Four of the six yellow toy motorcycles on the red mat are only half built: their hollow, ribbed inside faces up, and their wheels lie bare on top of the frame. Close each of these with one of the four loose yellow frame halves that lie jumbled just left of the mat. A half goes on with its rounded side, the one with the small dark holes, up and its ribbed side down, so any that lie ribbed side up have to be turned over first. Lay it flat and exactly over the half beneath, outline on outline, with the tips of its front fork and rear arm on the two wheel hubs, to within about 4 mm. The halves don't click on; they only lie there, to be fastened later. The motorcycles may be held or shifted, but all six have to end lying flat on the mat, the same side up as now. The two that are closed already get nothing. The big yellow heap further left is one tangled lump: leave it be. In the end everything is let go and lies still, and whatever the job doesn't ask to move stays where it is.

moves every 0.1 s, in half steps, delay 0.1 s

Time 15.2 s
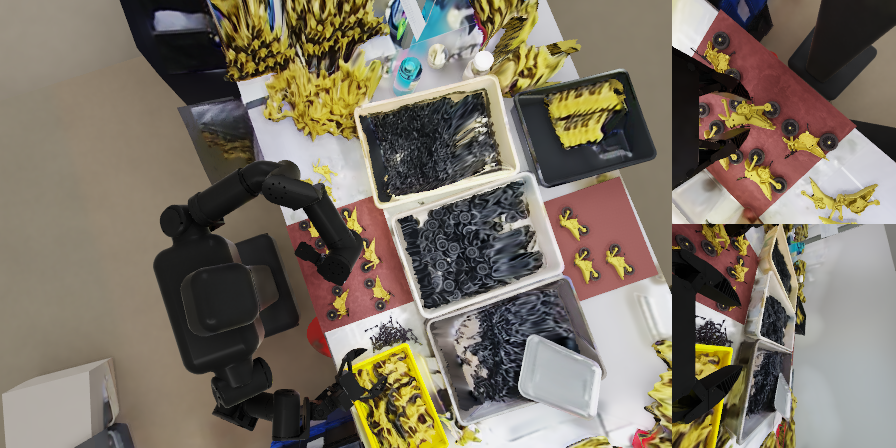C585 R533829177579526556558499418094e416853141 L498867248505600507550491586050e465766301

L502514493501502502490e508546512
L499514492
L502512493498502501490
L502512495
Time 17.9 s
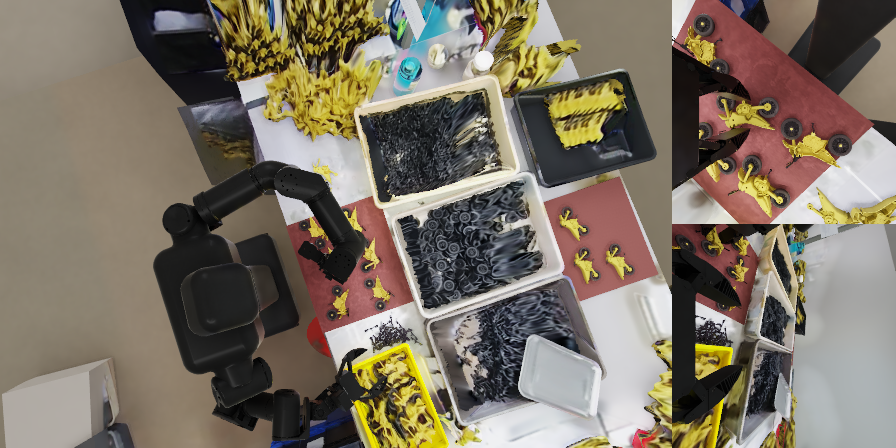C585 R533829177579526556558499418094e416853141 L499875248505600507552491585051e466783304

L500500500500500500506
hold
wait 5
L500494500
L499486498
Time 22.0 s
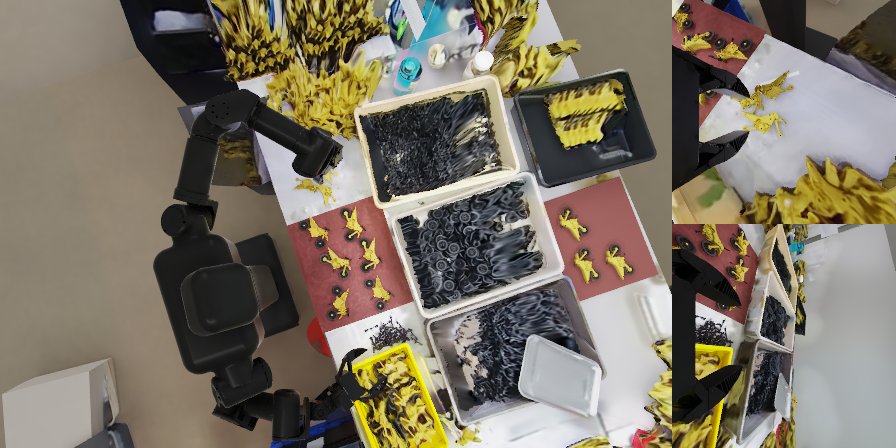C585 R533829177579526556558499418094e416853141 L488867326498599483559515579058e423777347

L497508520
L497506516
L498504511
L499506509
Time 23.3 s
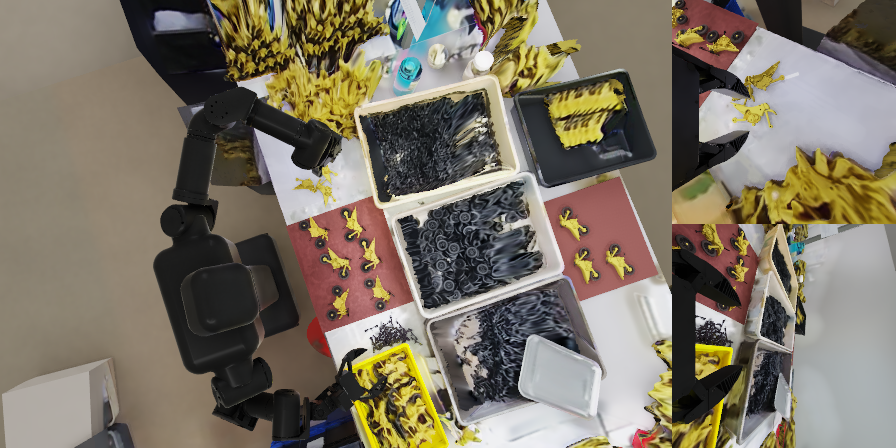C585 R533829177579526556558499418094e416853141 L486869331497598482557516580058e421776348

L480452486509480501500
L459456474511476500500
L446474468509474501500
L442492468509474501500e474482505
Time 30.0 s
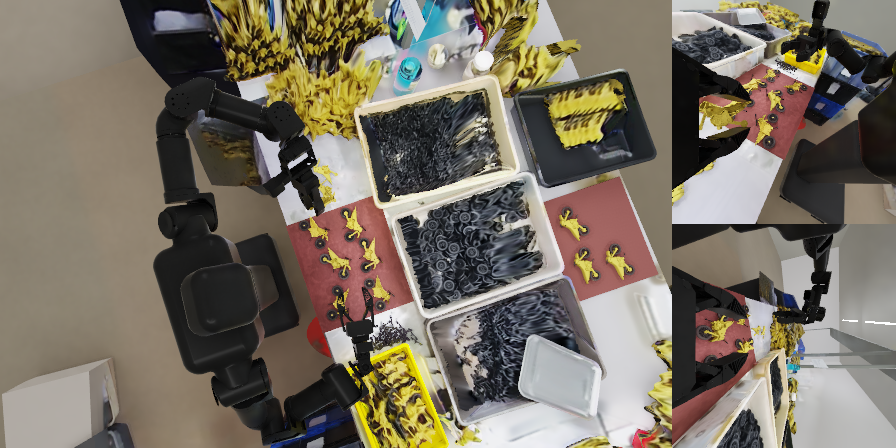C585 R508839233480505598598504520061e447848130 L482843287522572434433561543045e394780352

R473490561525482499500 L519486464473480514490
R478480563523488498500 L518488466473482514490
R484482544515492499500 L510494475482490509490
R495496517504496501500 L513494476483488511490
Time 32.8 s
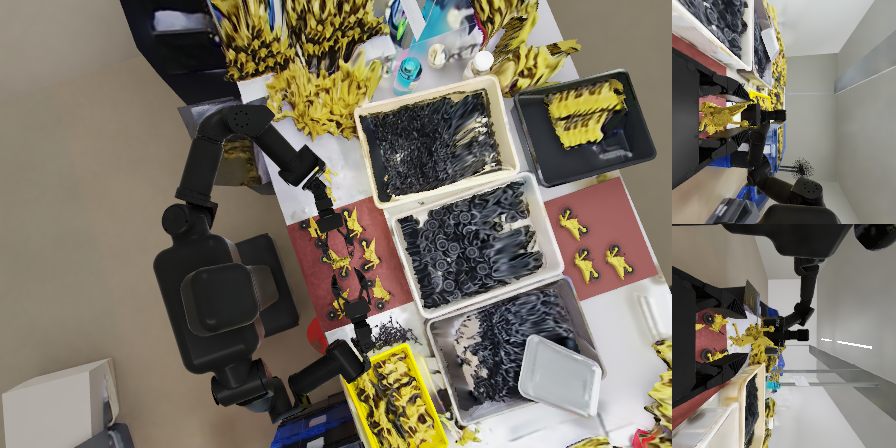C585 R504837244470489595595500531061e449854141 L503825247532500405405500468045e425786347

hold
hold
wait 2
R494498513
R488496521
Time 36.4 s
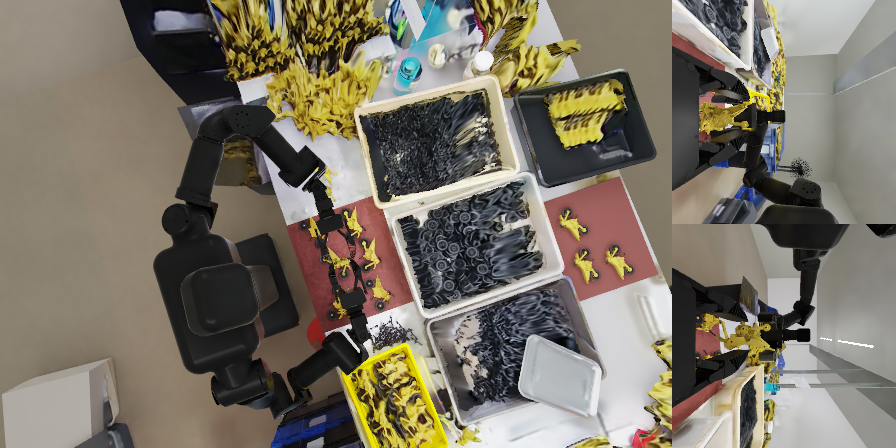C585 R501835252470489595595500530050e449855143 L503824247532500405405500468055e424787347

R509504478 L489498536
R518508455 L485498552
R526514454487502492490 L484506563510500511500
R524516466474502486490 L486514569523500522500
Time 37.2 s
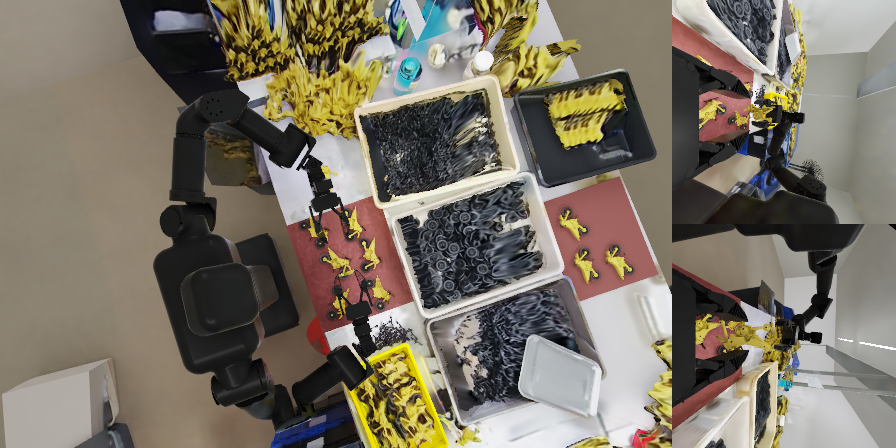C585 R506840241471512595595497530050e455849134 L498830267529523407406488468055e408780351

R518504485482500485490 L496516542517498513500
R521514482473500484490 L491532552522498520500
R516506486481500488490 L498520541515498514500
R515506488481498488490 L496518542517496513500
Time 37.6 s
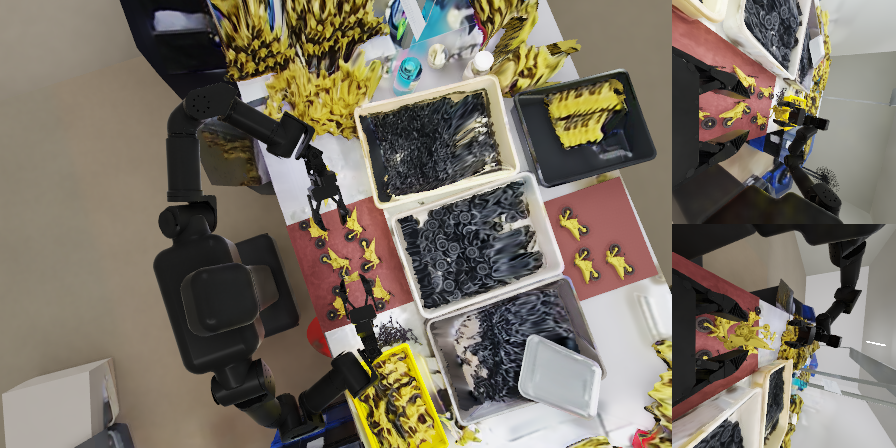C585 R510841238473528592595492530050e461843129 L497834276527537411408482464055e404776351

R522516484473498484490 L490534555525496521500
R517506489481500488490 L495518540517498513500
R516508490481500488490 L498520541517496513500e496494499
R522516486473498484490 L492534554524494519500e499490498
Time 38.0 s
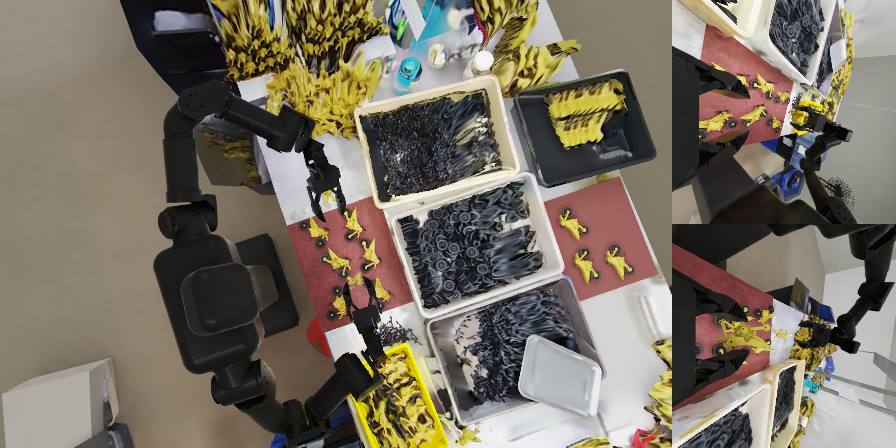C585 R513845235476545586594489532050e467838127 L494841285523553418412476459055e402773351

R517506489481498488490 L498518541517496513500
R516508490481498488490 L496518542517496513500
R522516484473496484490 L492534554524494519500
R517506489481498488490 L495522540517496513500
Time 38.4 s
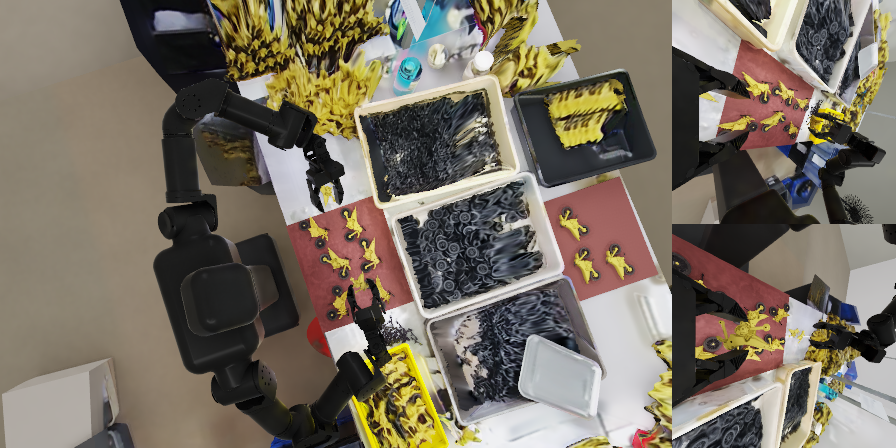C585 R518847232480562576592486536050e474833125 L493847295519567428417472451055e403770350

R517508489481498490490 L495522540517496513500
R522514484472496487490 L491534557524492519500
R519508489479498488490 L496522542517494513500
R517508489481498488490 L496522542519494512500
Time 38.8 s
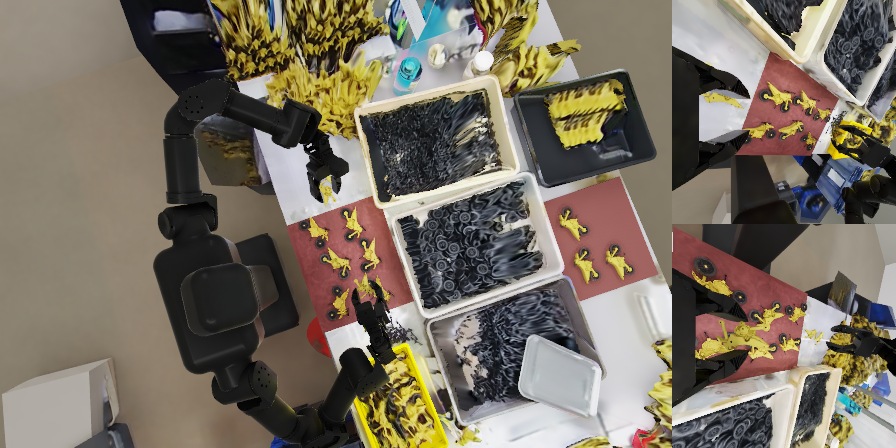C585 R521849229484574566591485539050e480827126 L491852303514577438422470445055e407766349

R522516484474496486490 L491534557526492518500
R517506489481496490490 L496522542519494512500
R519510489480498490490 L496524542519494512500
R526518482472498487490 L492534556527490516500
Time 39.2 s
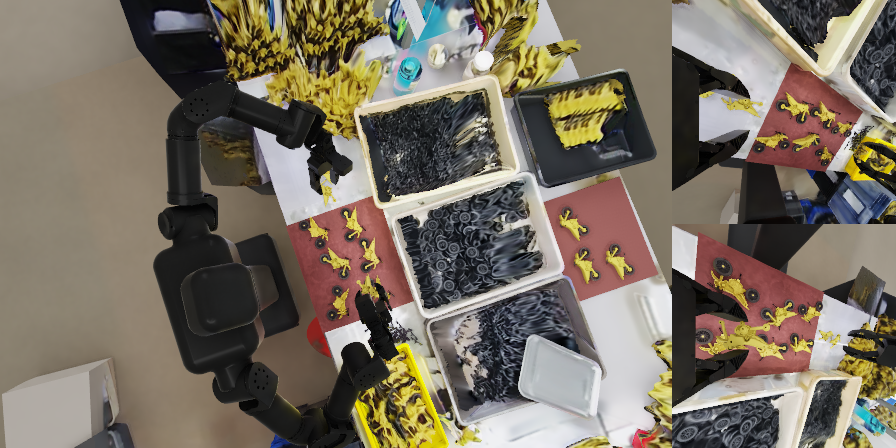C585 R525852226489584552588484544050e485822127 L490857313508587451428471437055e411763347

R517510489480498490490 L495524540519494512500e521494493
R517512489480498490490 L493526539519494512500e523498494
R524520485472496487490 L491534552524490515500
R514514493480496490490 L495524538519494510500
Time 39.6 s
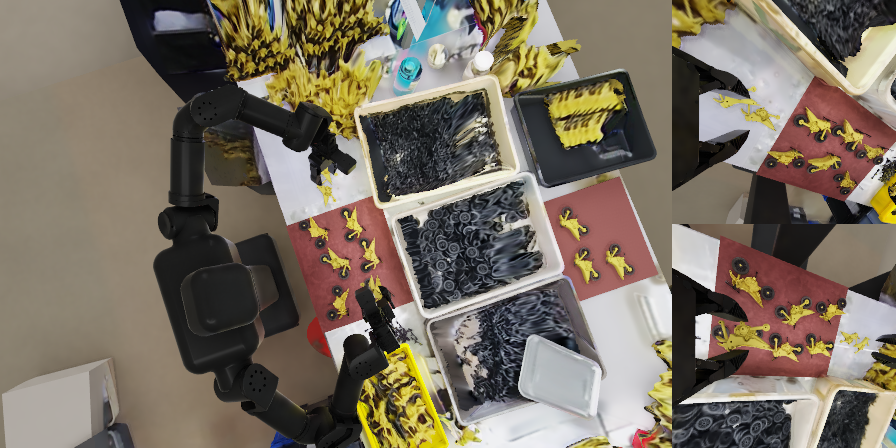C585 R529856223495593536586485549050e491818130 L488864323501595467435476428055e417761345

R513516495480496492490e526468514 L493526541518494508500
R519520489475496490490e530462519 L490534550521492512500
R519516489479498488490 L491530541517492511500
R514520493477498489490 L496514518508496504500
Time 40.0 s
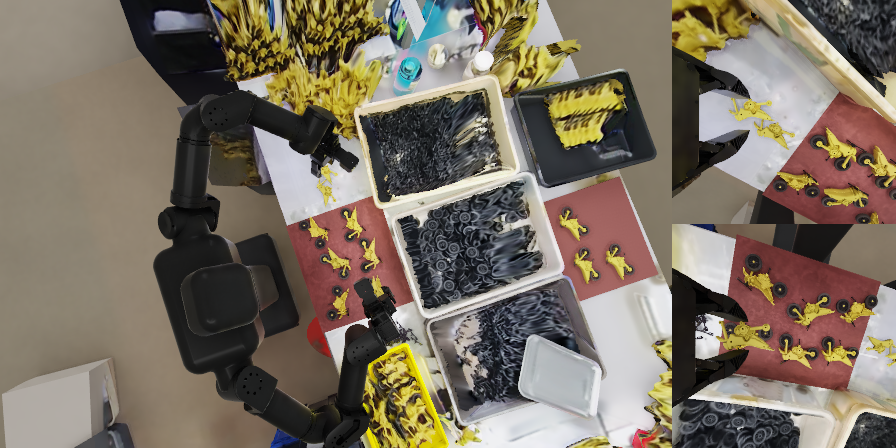C585 R532859222501598522584487553050e496813135 L486869331496598480441481422055e421760343

R516530492468496488490 L499504504
R511532496478496491490e525470529
R508528499490498497490e517472511
R511520494493500498490
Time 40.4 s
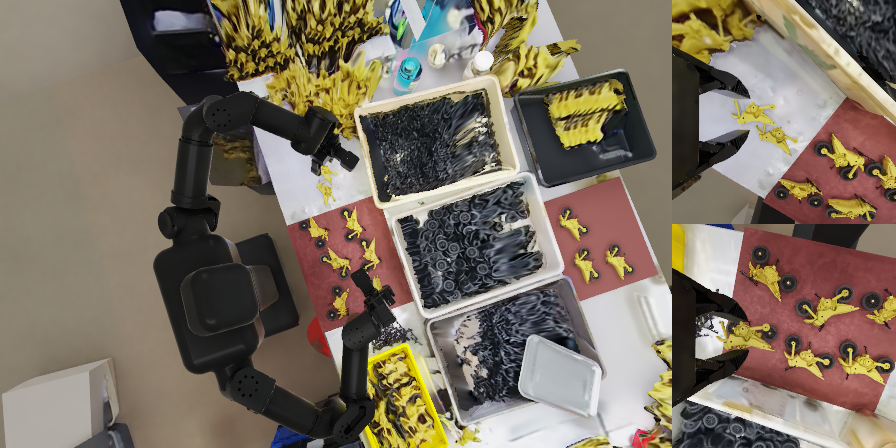C585 R534865221506600507582491557050e500810139 L486870332496598480441482421055e423760343

R508518497
R504514501497500497490
R506512498e508484504
R504512499497500499490e508480504
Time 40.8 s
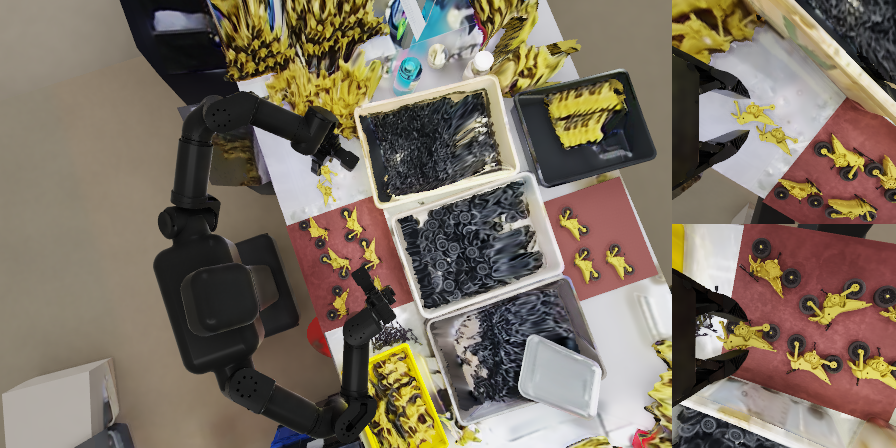C585 R534869221506600505582492557050e501808140 L486870332496598481441482421055e423760343

R507508495
R506512498495500498490
R504508499
hold
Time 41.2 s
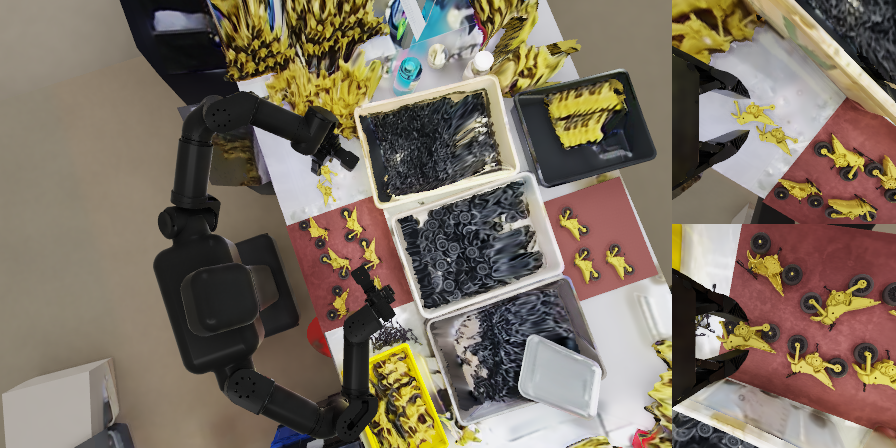C585 R534871221507600503581492558050e501806141 L486870332496598481441482421055e423760343

R504498501e504488499
R504498499e504490499
R504496499
hold
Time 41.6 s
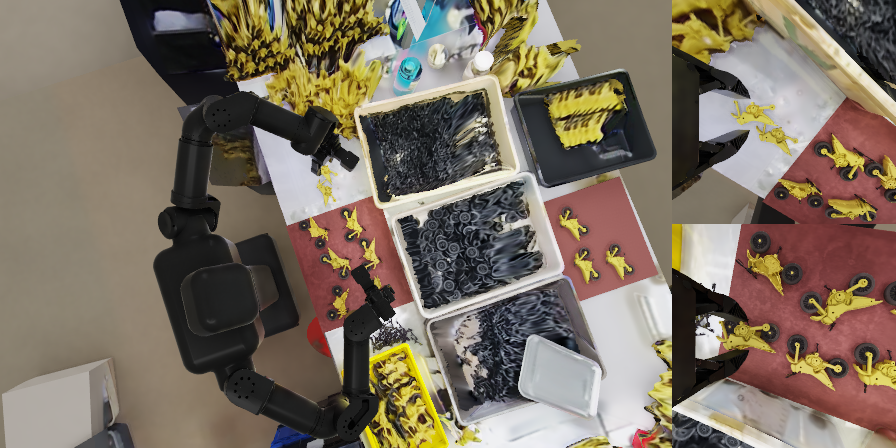C585 R535871221508600502582492557050e502806142 L486870332496598481441482421055e423761343

hold
hold
R503506503503502501490 L499518498502500499500
R503512503501506502490 L501536496503500497500
R505514502 L497536491
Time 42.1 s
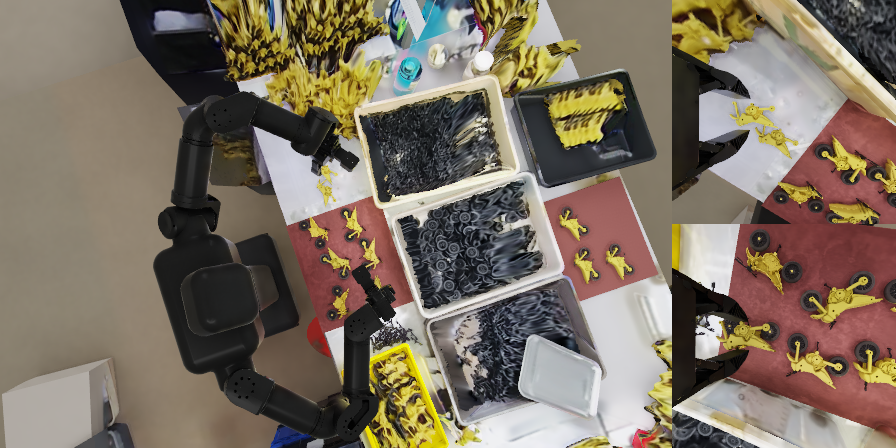C585 R535872221508600503583492555050e502806142 L487873332497598482441484421055e423762343

R504514505 L497528492
R505514502 L501518496
R503512501 L501512497
R503510501e503490501 L504504499
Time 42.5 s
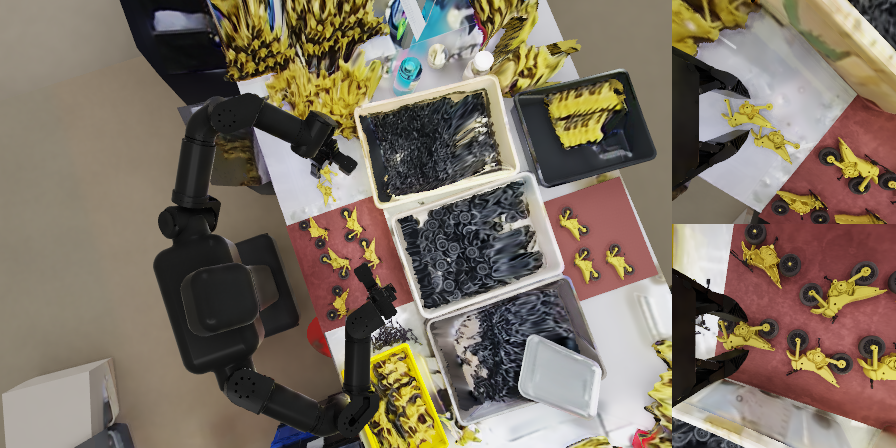C585 R536874222507600503583492555050e502807143 L486878331497598482441484421055e424764343

R501508502e504488501 L504502499
R502504499 L504500499500500500483
R502504499 L502500499500500500483
R500506500 L503494501500500500486
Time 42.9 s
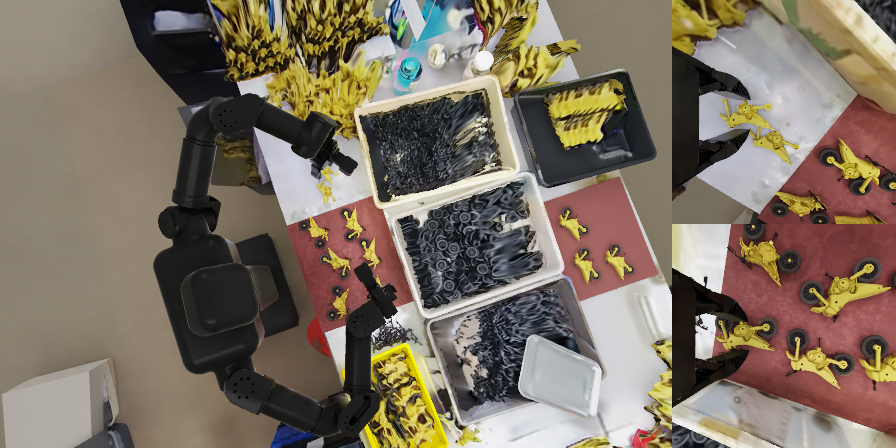C585 R537875222508600503583492555050e503806144 L486878331497598482441484421050e424764343

R500506500 L501488502500500500489
R497506499 L501476502500500500489
R499504498 L500472500500500500489
L500478500
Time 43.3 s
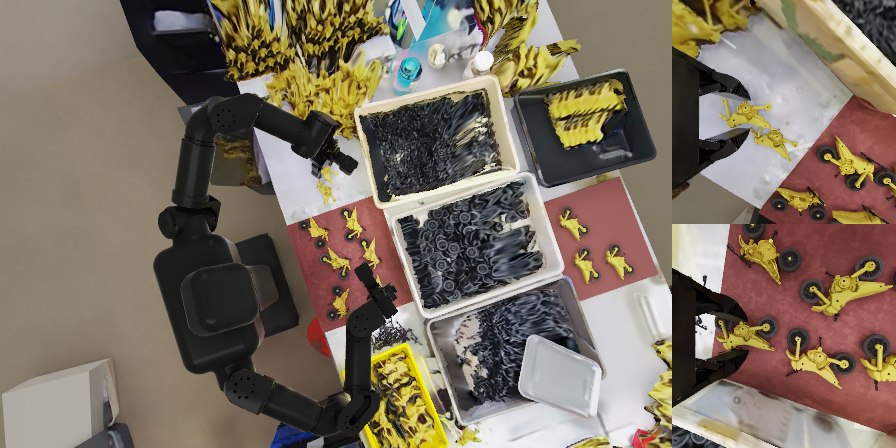C585 R537875222508600503583492555050e503806144 L486874331497598482441484421050e424763343

L500482500
L498484501
L500484500
L498486501
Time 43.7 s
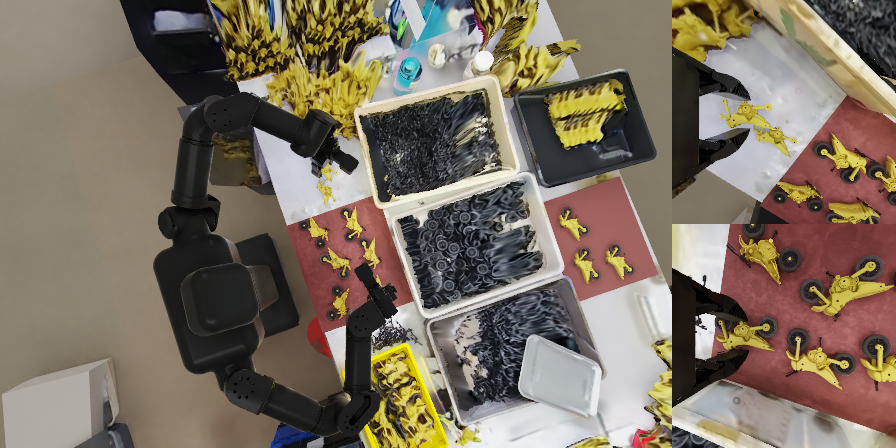C585 R537875222507600503583492555050e503806144 L486871331497598482441484421050e423761343

L498488501
L498488501
L498488501
L500490500
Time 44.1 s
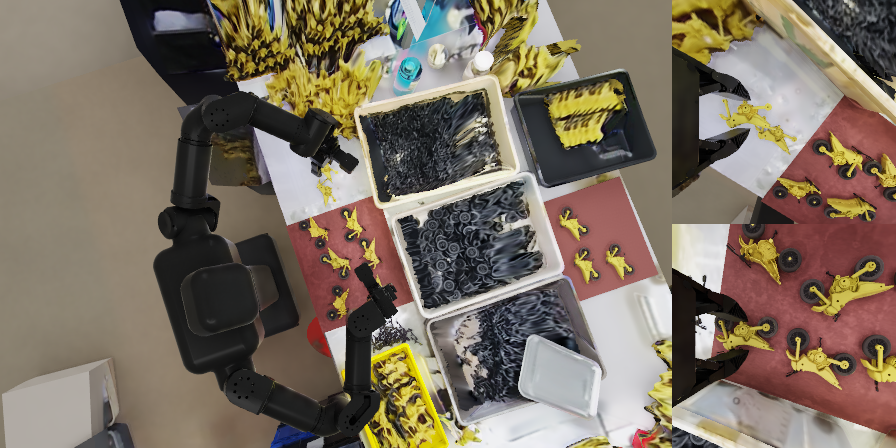C585 R537875222507600503583492555050e503806144 L486868331497598482441484421050e422760343

L498496501
hold
hold
hold
R498500501500502500514 L496482484503512497490
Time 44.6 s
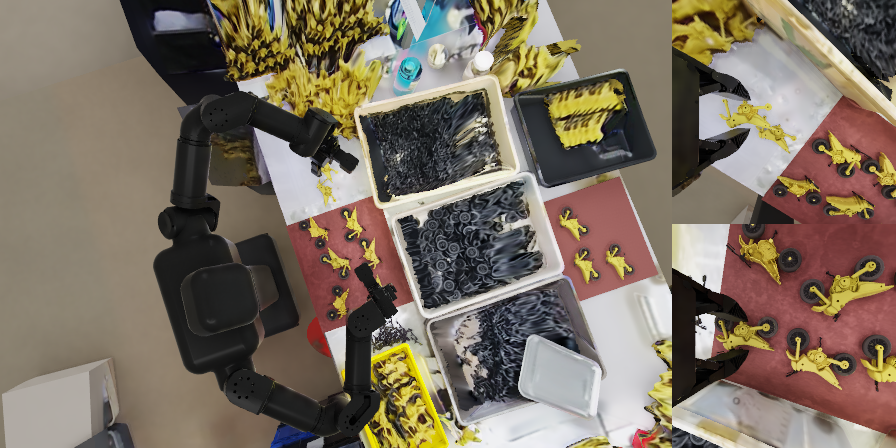C585 R537875222507600503583492555050e503806144 L486868331497598482441484421050e421758342

R498500501500502500508 L496464470504524494490
R498500501500500500506 L496462446506532492490
R501496504 L494472436507536491490
R501490502 L493482428507540491490
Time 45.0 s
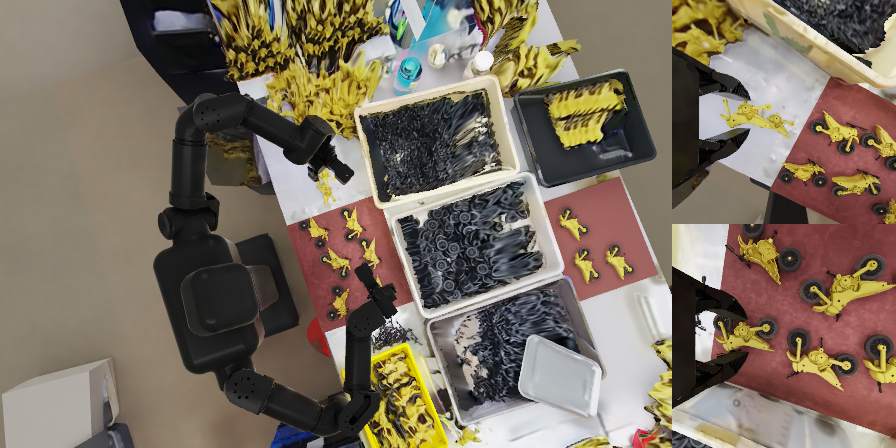C585 R536876222507600502584493554057e503806144 L485862322499599487425490435050e419755341

R501484502 L493490426507538491490
R501486502 L495496455503522497490
R501476502 L495498455503524497490
R500466500 L495498440506532494490
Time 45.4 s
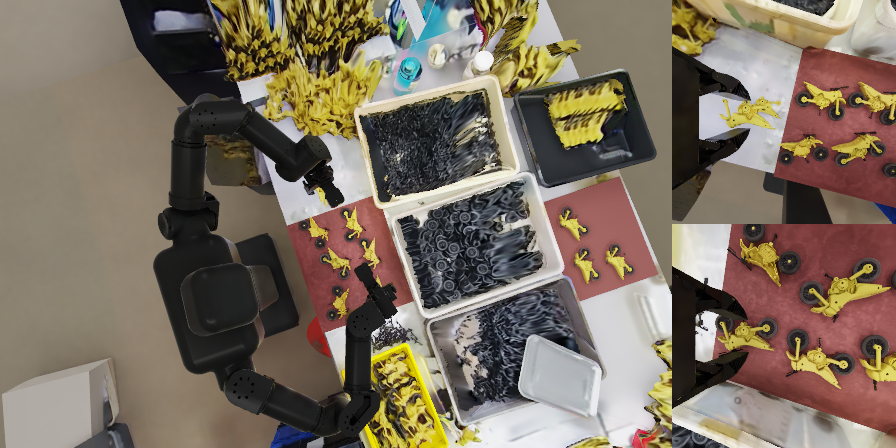C585 R536874222507600502584493555057e503805144 L483861311500600491413496451050e420751339

R503472501 L496498453505522496490
R500468500 L495498455505522496490
R497456499e506466494 L494500441507532495490e524492485
R495442485e501456478 L495500455505560496490
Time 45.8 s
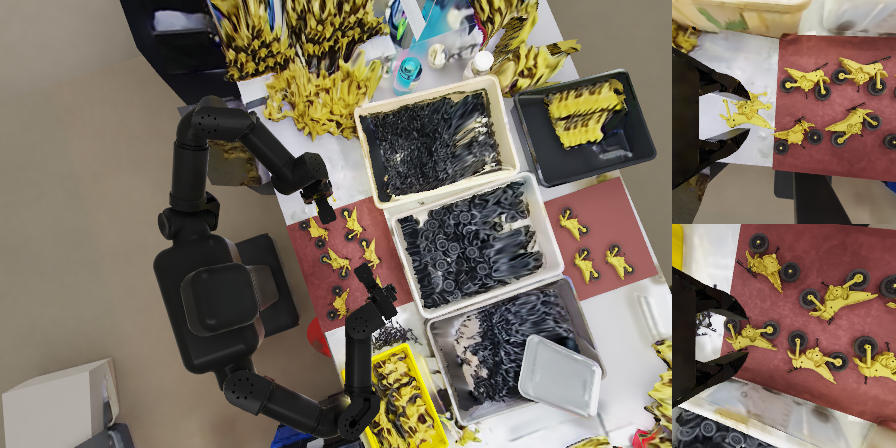C585 R535867221506600502584494554057e503802142 L482860300502600495405501470050e422749337

R490438467 L496500484503580497490
R489458474 L491502499500552500490
R484474467 L494502502500544500490
R473484448 L500500500501560497490
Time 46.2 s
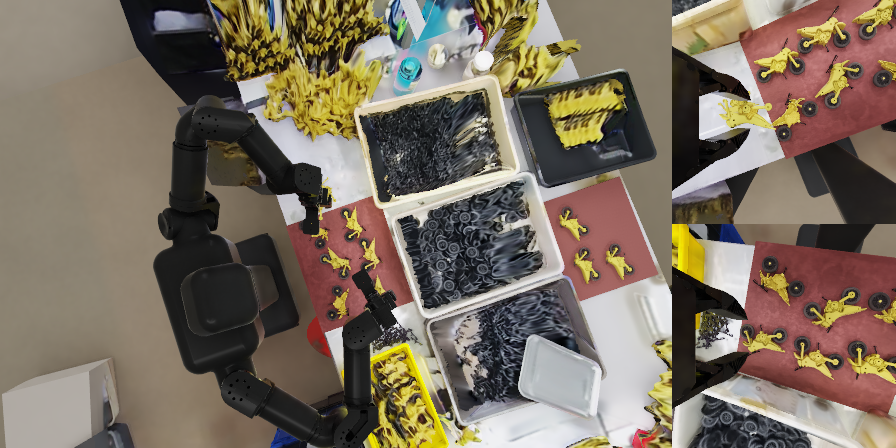C585 R533858215507600502583493555057e501796136 L482860297502600496401503517050e422749337

R473484442 L499502503501558497490
R483492470e482478466 L497502503501568497490e492516513
R495496493e497480491 L499500504503584497490e500520513
R502496499 L499502503501588497490
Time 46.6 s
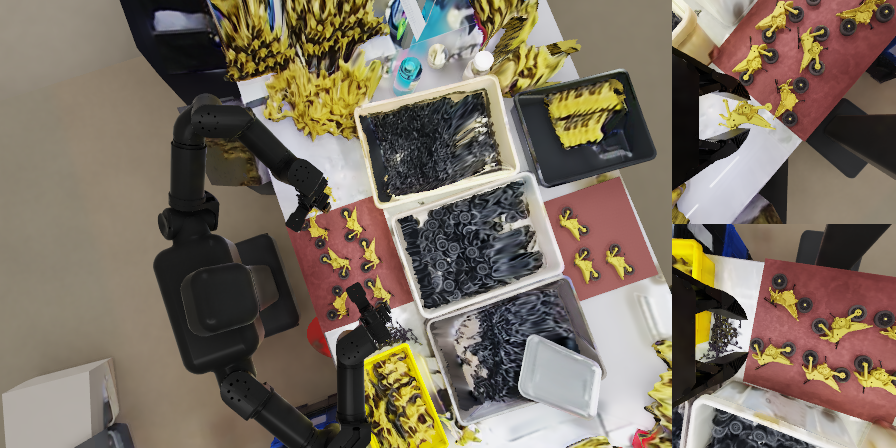C585 R529857208507600502584493554057e498793129 L481861297503600496425505566050e421750338

L503500501501590497490
L504500501503590497490
L504500501502590495490
L504500499501592496490
